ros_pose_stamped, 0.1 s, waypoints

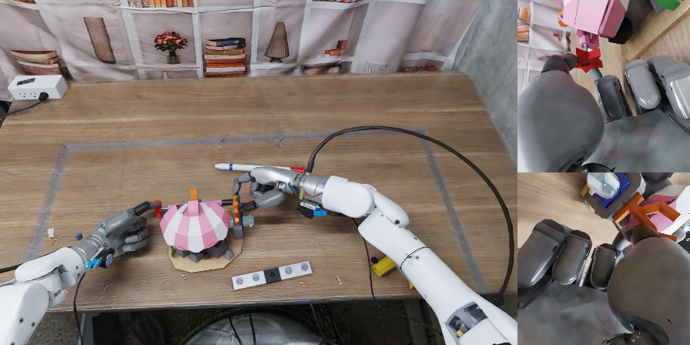R 494 10 85, -31 73 -61, -95 -27 15, 0, tips -40 -160 226, -41 -165 226, -14 -138 140, 5 -143 133, 21 -150 124. L 502 194 84, 29 -96 6, 38 6 -93, 20, tips -64 153 219, -63 182 219, -32 150 130, -10 154 129, 2 168 110. Camera 34 -9 875, 57 -4 -82, -7 -100 0
right_pose: {position: {x: 0.4939, y: 0.0103, z: 0.0845}, orientation: {x: -0.696, y: 0.568, z: 0.389, w: 0.206}}
right_gripper: {position: 0.0000}
right_thumb: {thumb_x: -0.0398, thumb_y: -0.1596, thumb_z: 0.2262}
right_index: {index_x: -0.0405, index_y: -0.1647, index_z: 0.2256}
right_middle: {middle_x: -0.0141, middle_y: -0.1379, middle_z: 0.1397}
right_ring: {ring_x: 0.0050, ring_y: -0.1432, ring_z: 0.1329}
right_little: {little_x: 0.0205, little_y: -0.1498, little_z: 0.1236}
left_pose: {position: {x: 0.5020, y: 0.1936, z: 0.0836}, orientation: {x: 0.031, y: 0.685, z: -0.687, w: 0.242}}
left_gripper: {position: 0.0200}
left_thumb: {thumb_x: -0.0636, thumb_y: 0.1529, thumb_z: 0.2190}
left_index: {index_x: -0.0632, index_y: 0.1825, index_z: 0.2192}
left_middle: {middle_x: -0.0321, middle_y: 0.1496, middle_z: 0.1302}
left_ring: {ring_x: -0.0096, ring_y: 0.1538, ring_z: 0.1285}
left_little: {little_x: 0.0025, little_y: 0.1678, little_z: 0.1104}

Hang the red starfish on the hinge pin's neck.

right_pose: {position: {x: 0.4937, y: 0.0106, z: 0.0850}, orientation: {x: -0.695, y: 0.568, z: 0.390, w: 0.206}}
right_thumb: {thumb_x: -0.0399, thumb_y: -0.1594, thumb_z: 0.2263}
right_ring: {ring_x: 0.0050, ring_y: -0.1431, ring_z: 0.1330}
left_pose: {position: {x: 0.5018, y: 0.1839, z: 0.0834}, orientation: {x: 0.032, y: 0.684, z: -0.687, w: 0.242}}
left_gripper: {position: 0.0122}
left_middle: {middle_x: -0.0322, middle_y: 0.1497, middle_z: 0.1300}
